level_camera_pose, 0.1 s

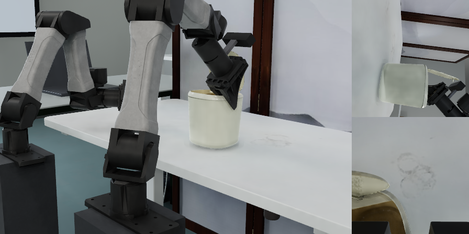R 144 219 1189, 56 73 39, 57 0 -82, 9. L -88 239 1371, 98 1 -22, 4 -99 13, 68. Camera 336, 0 21 98, 100 0 0
R536555547556573539557500418009 L478560593598501478504401513068

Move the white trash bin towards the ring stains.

R539553550559570541556501417000
